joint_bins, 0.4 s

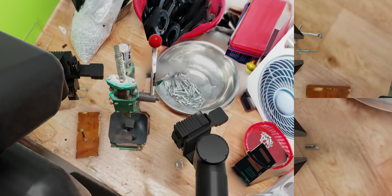R joints -4 -26 23 -92 -110 35 -81, 337 -199 39, 1 0 -100, -54 -84 0, 37. L joints -5 25 -35 -96 -59 63 -79, 343 243 36, 0 0 -100, -87 -49 0, 36. Camera 58 -206 947, 38 20 -90, 46 -89 0

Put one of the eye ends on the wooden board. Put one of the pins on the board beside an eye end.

117 121 140 137 121 125 134 87 129 128 128 128 129 127 130 85
